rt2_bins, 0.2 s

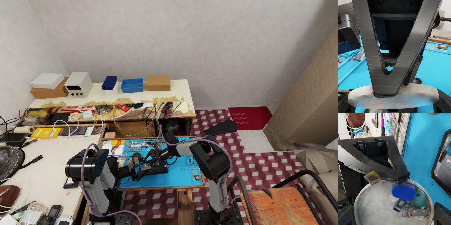R 254 79 100, -26 89 -39, 9 -38 -92, 67. L 248 90 94, 36 -92 -15, -93 -36 2, 67. Camera -123 -26 888, 69 -2 -72, -4 -100 -1

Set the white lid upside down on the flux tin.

0 128 128 128 128 128 128 72 128 128 128 128 128 128 81
